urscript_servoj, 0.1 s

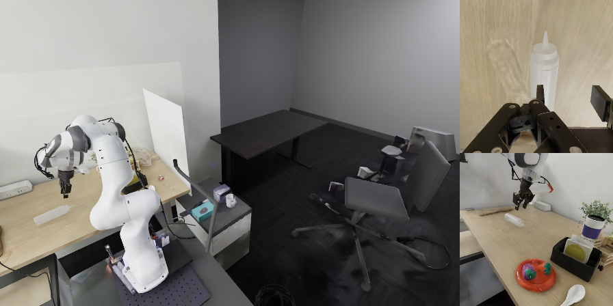R joints -9 28 25 -108 13 136 -95, 615 219 140, -2 34 -94, -99 -13 -3, 55. Camera -762 91 958, 68 -56 -48, -64 -77 0
servoj([-0.1518, 0.4869, 0.4340, -1.8824, 0.2202, 2.3795, -1.6541])
rq_move(96)

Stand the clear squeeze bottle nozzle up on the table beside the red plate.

servoj([-0.1402, 0.5662, 0.4556, -1.7812, 0.2523, 2.3369, -1.6419])
rq_move(95)
